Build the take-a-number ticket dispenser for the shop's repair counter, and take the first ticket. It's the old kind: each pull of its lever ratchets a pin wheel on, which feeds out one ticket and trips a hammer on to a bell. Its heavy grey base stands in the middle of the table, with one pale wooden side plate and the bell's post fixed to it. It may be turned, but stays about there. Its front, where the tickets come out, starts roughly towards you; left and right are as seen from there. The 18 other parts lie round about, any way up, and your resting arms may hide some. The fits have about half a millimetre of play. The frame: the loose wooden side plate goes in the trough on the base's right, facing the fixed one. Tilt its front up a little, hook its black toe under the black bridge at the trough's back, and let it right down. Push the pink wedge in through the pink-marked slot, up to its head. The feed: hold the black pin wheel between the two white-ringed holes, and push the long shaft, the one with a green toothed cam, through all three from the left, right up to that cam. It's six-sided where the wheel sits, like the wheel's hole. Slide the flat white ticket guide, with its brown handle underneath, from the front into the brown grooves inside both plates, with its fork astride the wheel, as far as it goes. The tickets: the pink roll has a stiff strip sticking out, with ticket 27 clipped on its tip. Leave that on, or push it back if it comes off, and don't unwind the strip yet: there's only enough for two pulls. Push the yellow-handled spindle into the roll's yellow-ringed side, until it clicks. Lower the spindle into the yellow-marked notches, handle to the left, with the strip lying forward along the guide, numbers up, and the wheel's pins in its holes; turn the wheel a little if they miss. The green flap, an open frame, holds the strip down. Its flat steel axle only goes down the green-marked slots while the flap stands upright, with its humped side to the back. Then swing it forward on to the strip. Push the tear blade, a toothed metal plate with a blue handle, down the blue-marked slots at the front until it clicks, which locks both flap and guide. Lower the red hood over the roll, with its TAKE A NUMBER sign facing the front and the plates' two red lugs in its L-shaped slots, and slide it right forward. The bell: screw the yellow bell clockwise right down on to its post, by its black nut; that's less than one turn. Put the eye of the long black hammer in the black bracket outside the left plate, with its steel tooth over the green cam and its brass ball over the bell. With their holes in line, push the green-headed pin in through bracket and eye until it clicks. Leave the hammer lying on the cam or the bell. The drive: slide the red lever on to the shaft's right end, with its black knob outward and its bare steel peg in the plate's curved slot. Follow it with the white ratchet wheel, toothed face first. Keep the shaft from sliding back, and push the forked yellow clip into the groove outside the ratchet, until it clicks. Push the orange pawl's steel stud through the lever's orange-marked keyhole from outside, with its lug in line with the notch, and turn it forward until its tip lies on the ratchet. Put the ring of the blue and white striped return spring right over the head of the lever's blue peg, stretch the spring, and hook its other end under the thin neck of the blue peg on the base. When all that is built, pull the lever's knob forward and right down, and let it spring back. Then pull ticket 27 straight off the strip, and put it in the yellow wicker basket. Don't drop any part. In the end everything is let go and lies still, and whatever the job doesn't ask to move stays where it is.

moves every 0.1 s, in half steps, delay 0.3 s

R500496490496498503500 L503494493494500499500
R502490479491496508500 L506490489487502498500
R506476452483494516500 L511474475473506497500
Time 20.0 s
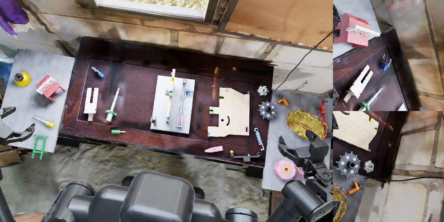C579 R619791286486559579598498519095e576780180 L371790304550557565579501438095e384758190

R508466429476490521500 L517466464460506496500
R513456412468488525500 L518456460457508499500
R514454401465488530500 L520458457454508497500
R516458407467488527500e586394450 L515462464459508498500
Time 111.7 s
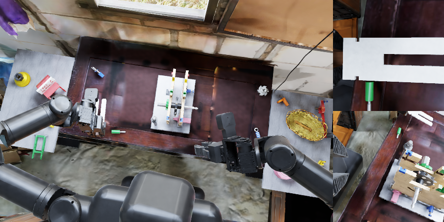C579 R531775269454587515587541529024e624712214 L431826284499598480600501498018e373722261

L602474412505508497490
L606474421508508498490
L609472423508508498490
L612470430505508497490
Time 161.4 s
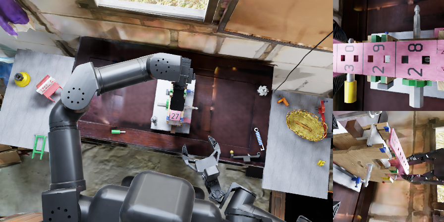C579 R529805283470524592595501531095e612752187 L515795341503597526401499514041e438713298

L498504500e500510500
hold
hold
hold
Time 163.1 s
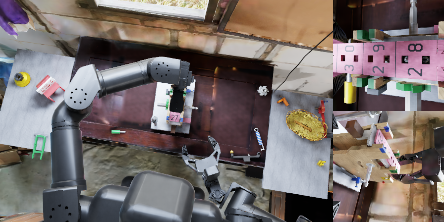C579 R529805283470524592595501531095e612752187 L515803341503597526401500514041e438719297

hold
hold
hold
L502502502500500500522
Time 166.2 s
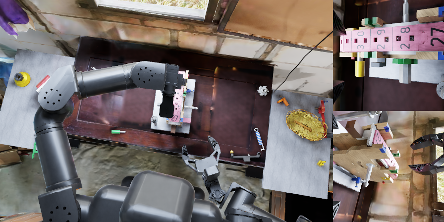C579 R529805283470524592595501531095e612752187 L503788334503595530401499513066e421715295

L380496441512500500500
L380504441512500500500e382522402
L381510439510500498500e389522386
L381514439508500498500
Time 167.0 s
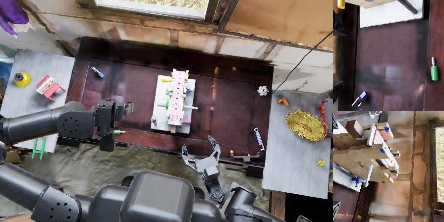C579 R529805283470524592595501531095e612752187 L455786312506589545401500512066e372718259

L384538440508498498500
L380542443508498500500e509438335
L382546441508498500500e527428354
L381552437506496501500
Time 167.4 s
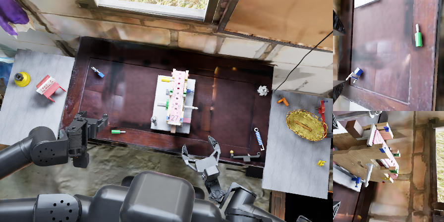C579 R529805283470524592595501531095e612752187 L428793301507584554401500513066e363713221

L383556436506496499500
L384560440506496501500
L382564441506494501500e526474456
L386568442506496499500e514486479
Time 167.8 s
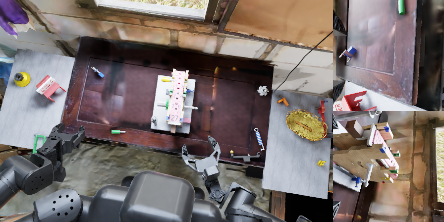C579 R529805283470524592595501531095e612752187 L408800292508580560401500513066e367704197

L385574438506496501500
L391574445506496501500
L401570453506496499500
L417562464506498501500e488538511
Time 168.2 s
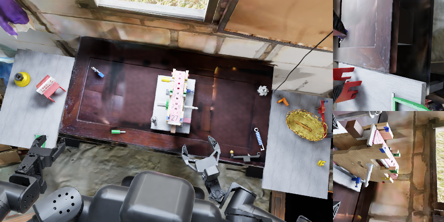C579 R529805283470524592595501531095e612752187 L386812282508575566401500512066e372701186

L430558469504498501500e487538517
L450550476502500500500
L460542482
L476528493502500502500
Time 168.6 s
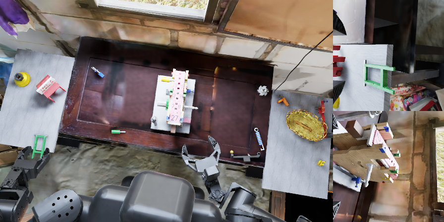C579 R529805283470524592595501531095e612752187 L368824273507572569401500510066e371707185

L483518497
L494508501
L496504503
hold
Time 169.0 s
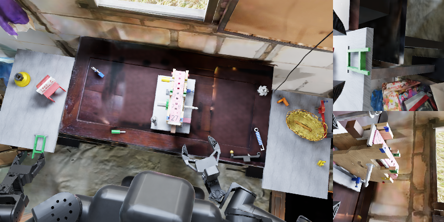C579 R529805283470524592595501531095e612752187 L361831270507571570400499510066e370713186

hold
hold
hold
hold
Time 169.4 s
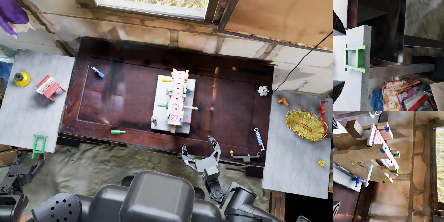C579 R529805283470524592595501531095e612752187 L360832270506571570400499510066e370715187

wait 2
L502506512
L502514522
L500520531500500498500
L500522531
L502522528
L500524522
L499520516
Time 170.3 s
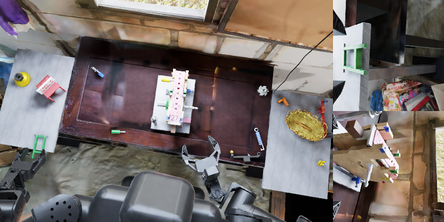C579 R529805283470524592595501531095e612752187 L361835274507571570401500511066e369718190

L499516515
L500510510
L499506506
L498504500
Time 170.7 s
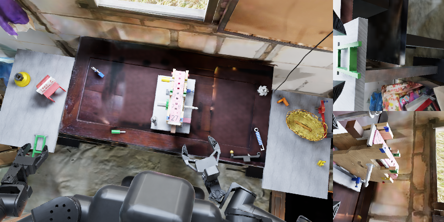C579 R529805283470524592595501531095e612752187 L361839279508571570401500511066e367722193

hold
hold
hold
hold
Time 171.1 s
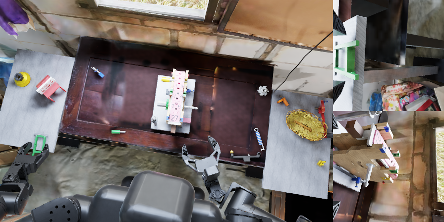C579 R529805283470524592595501531095e612752187 L362840280508571570401500511066e367723194

L498500500500498500460
L498500500500498500460
L500500500500500500460
L502500500500500500460
L502500500500500500460
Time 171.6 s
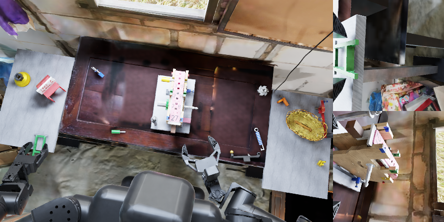C579 R529805283470524592595501531095e612752187 L361840280507571570401500510051e367723194

L502500500500500500460
hold
hold
hold
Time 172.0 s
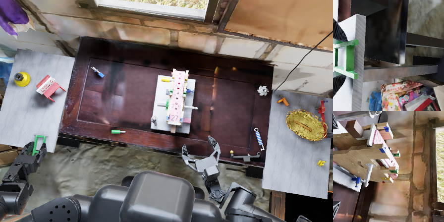C579 R529805283470524592595501531095e612752187 L361840280507571570401500510042e367722194

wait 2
L500490500
L500478500
L498456498
L497442496
L523444522499498486490
L547456548501496473490
L579466576500496461490e483492546
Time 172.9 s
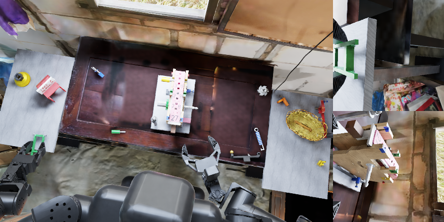C579 R529805283470524592595501531095e612752187 L361834280507571570400500510042e367719193

L597476584499496453490e476502564
L609474586498500449490
L607472576496498450490
L612460577496498452490
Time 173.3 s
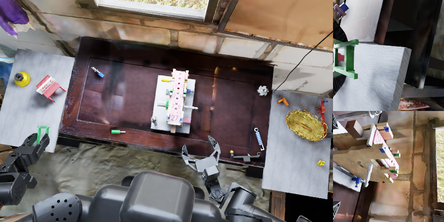C579 R529805283470524592595501531095e612752187 L375826293522567571404526505042e366715198

L615456572496500452490
L614448567496500452490e489504566
L613446563494500452490e492500569
L615444552492502453490
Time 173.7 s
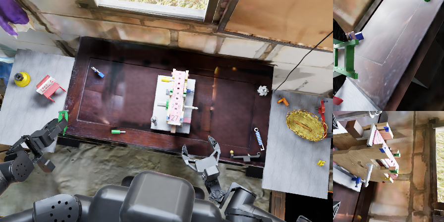C579 R529805283470524592595501531095e612752187 L394821305541560569417555501042e363718208

L612440547492502453490
L612430547492502453490
L611428545490500453490
L609422543490500453490
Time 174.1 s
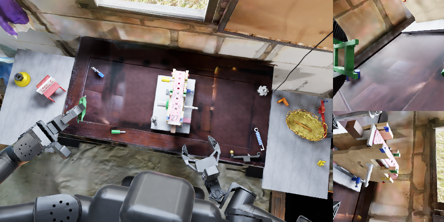C579 R529805283470524592595501531095e612752187 L417810317559546567441581496042e362719220

L608420539490502451490
L603416536488500451490
L601414534486500452490
L599408533484500450490
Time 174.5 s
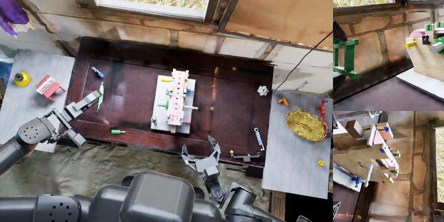C579 R529805283470524592595501531095e612752187 L439795326571528564472595489042e362721231

L597406533481498449490
L595404534479496447490
L597404533477496448490
L593406534473496448490e528518558
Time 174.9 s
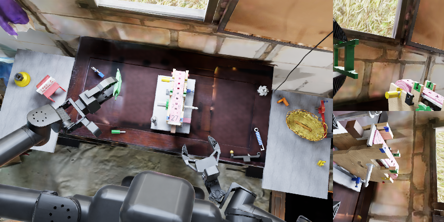C579 R529805283470524592595501531095e612752187 L458777333576509564508597477042e365722244

L591408534471494447490e532524555
L584424534464490446490
L584434530461488451490
L577450529458486455490
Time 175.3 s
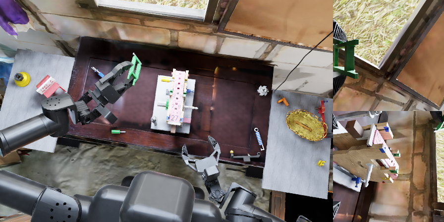C579 R529805283470524592595501531095e612752187 L478756342572491568548577459042e371723258

L577458525457486458490
L573478520454484463490
L572492514450480467490
L570516502448478476490e568528553
